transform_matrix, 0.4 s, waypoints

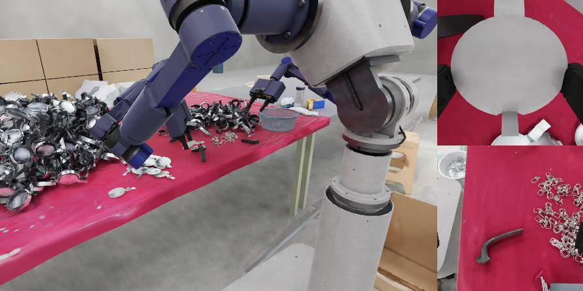R 494 -234 165, -5 74 -67, 100 5 -1, 74. L 446 161 100, -10 -28 -95, -68 72 -14, 55. Camera -404 652 483, 74 -56 -38, -60 -80 -1
right matrix: -0.030 0.999 -0.046 0.494 0.668 0.054 0.742 -0.234 0.744 -0.009 -0.668 0.165; gripper: 0.074
left matrix: -0.723 -0.684 -0.101 0.446 -0.638 0.716 -0.282 0.161 0.265 -0.139 -0.954 0.100; gripper: 0.055

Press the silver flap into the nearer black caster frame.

right matrix: -0.015 0.998 -0.064 0.465 0.318 0.066 0.946 -0.118 0.948 -0.007 -0.319 0.183
left matrix: -0.399 -0.906 -0.145 0.445 -0.558 0.365 -0.746 0.118 0.728 -0.216 -0.650 0.126; gripper: 0.040
